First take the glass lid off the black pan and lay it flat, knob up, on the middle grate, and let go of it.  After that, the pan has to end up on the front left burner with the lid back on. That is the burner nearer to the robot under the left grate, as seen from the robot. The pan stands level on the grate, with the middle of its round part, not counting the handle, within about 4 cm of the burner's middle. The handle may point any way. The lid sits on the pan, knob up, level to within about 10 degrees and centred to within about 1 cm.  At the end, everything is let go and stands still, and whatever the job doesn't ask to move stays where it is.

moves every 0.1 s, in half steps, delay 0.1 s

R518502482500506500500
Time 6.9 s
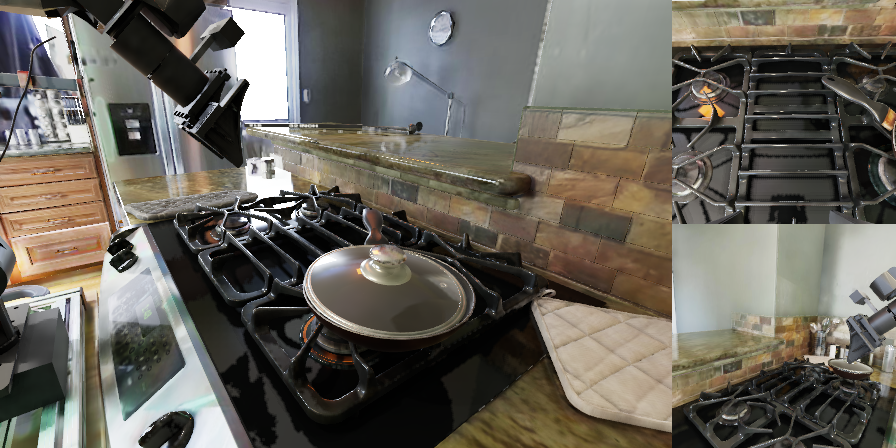C520 R461529387560569541556501417074

R535502465499512502500
R555504446499520502500
R564508442497522505500
R565520443495518510500
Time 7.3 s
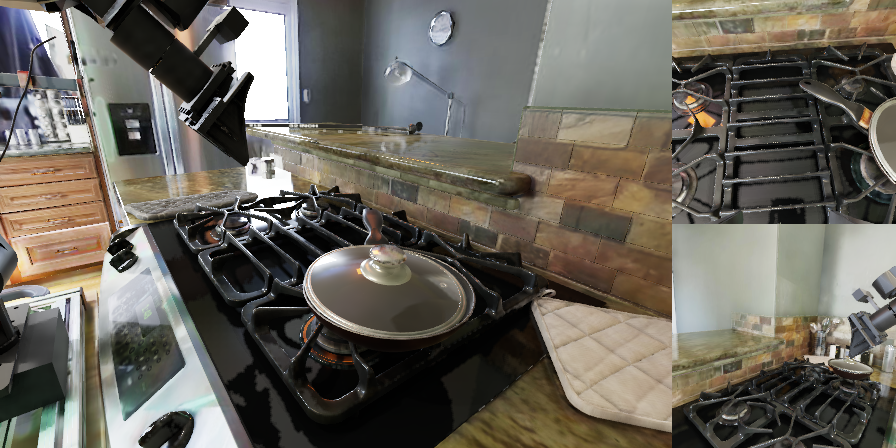C520 R467527381565567535547501412074

R563526444495516512500
R562526442495516512500
R560526441495516512500
R543524460497510511500
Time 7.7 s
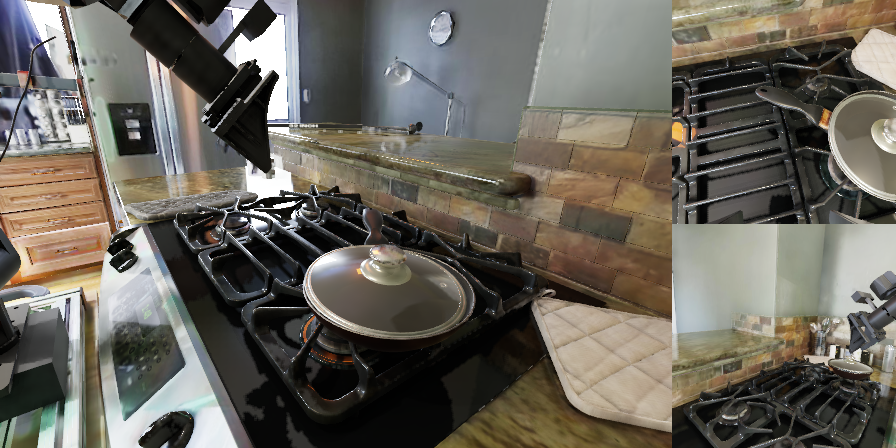C520 R478528370568569525535500406074

R542526458497512511500
R545528453498512513500
R558528441498518513500
R543530454496514514500
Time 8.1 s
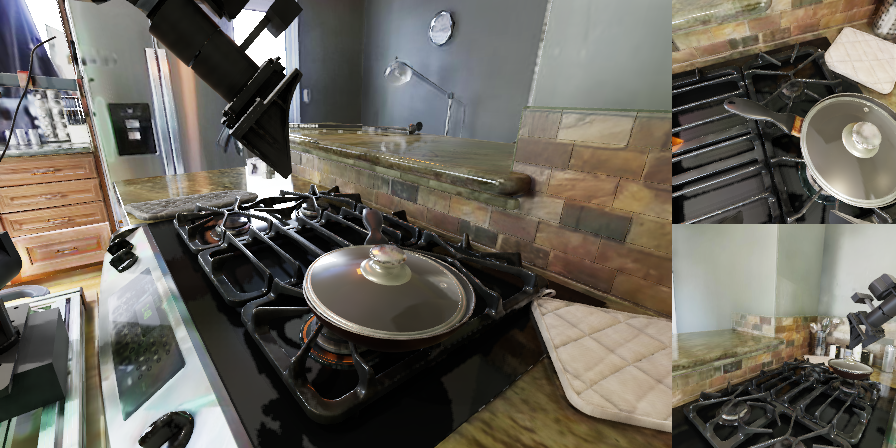C520 R487528361570569518525500403074

R539534455496512516500
R542534450496514516500
R550534437496520516500
R536538446497518518500
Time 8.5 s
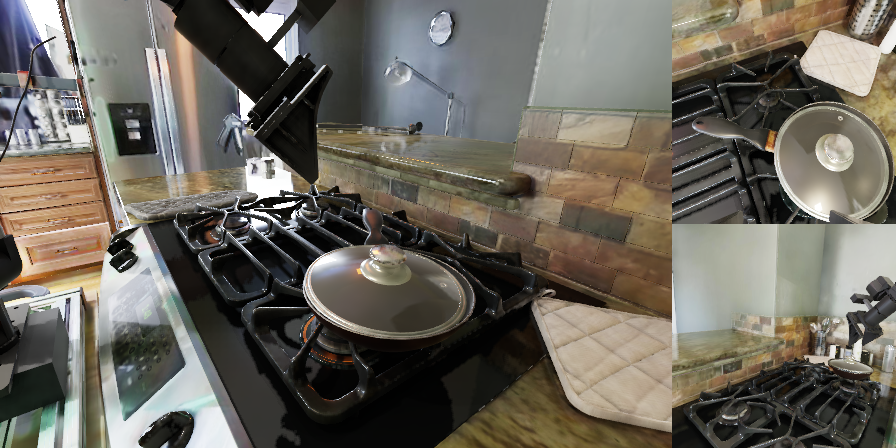C520 R498527352571569511515500401074

R526540455497514518500
R518540463497512520500
R518540461497514520500
R514542463497514520500
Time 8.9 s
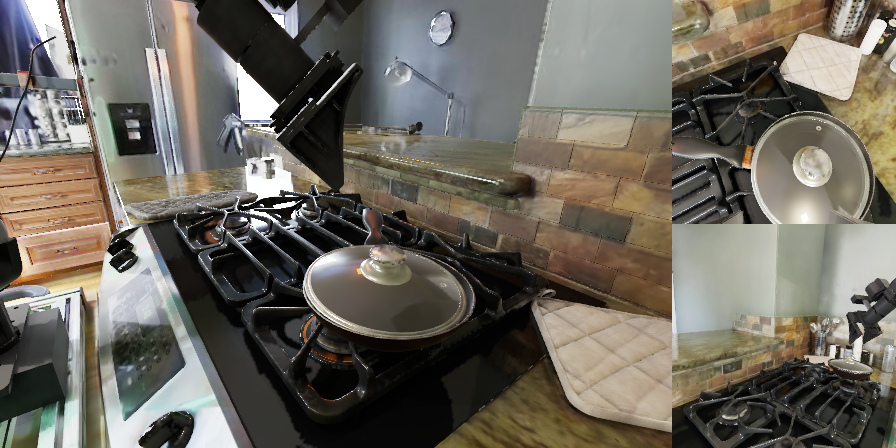C520 R504527347571570507510500400074

R507544467497512520500
R502542470497512520500
R500542473497512520500
R501540475497512518500
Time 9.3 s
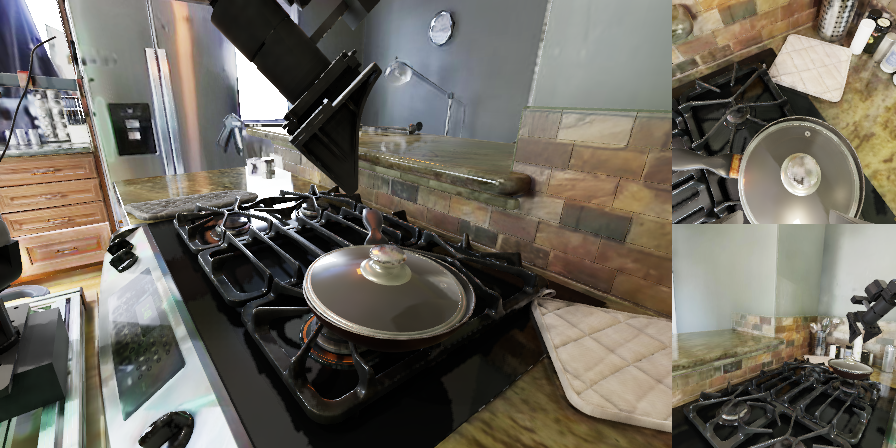C520 R507528344571571505507500400074

R501542475497512518500
R500544473497512520500
R499544475499510519500
R494544479499510517500
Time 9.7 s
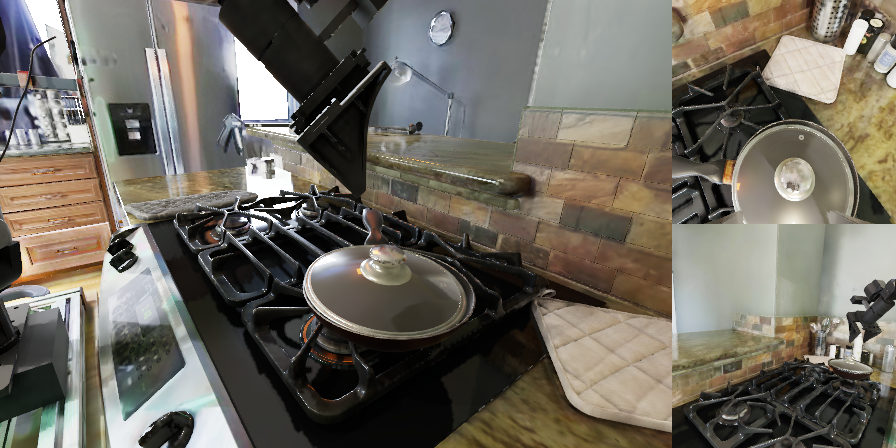C520 R509528342571571503504500400074

R489542484499508517500
R488542487499506517500
R488542489499506517500
R488542489499506517500
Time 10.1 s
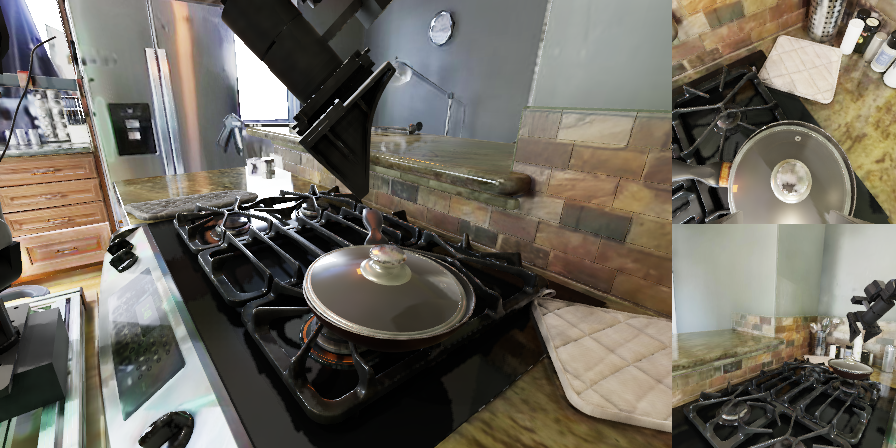C520 R509528341570571502503500400074

R488538489498506515500
R491528492500504513500
R494514495500502506500
R498506499
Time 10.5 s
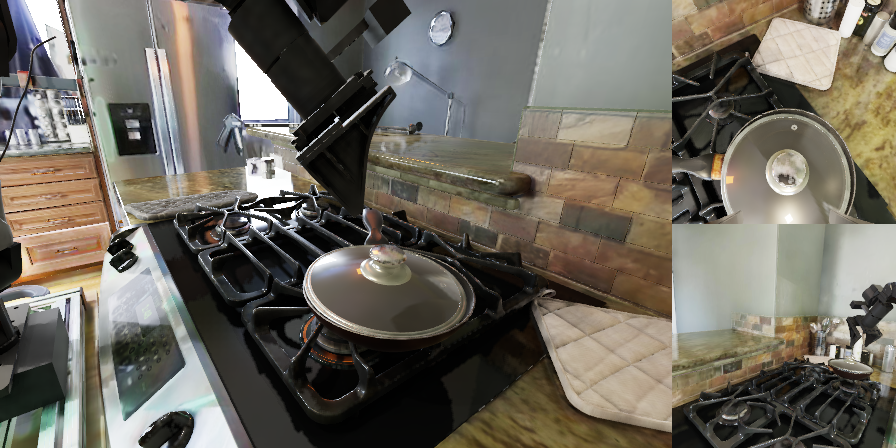C520 R507533340565576500501499400074

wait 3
R511512501
R521526500
R537548499
R548562499
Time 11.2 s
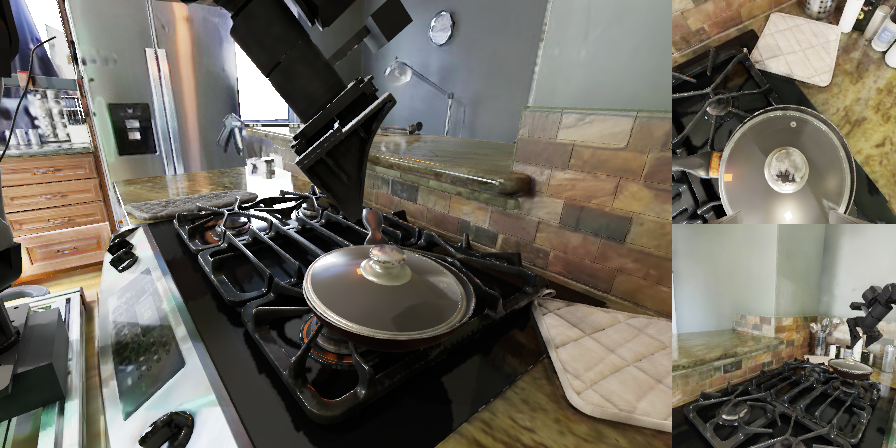C520 R509535340564576500501499400074

R548564499
R541554498
R537540499500498494500
R535530500500498492500
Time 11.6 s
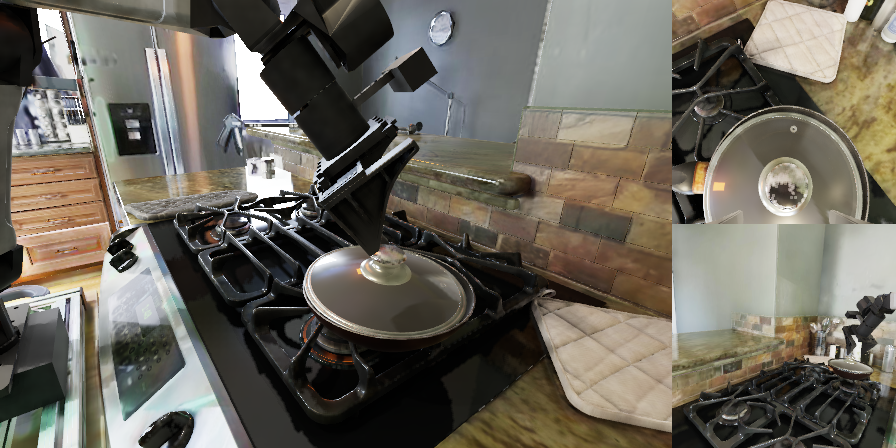C520 R513544339562578499500499400074

R531528499500498494500
R527528500
R521522500
R519520501
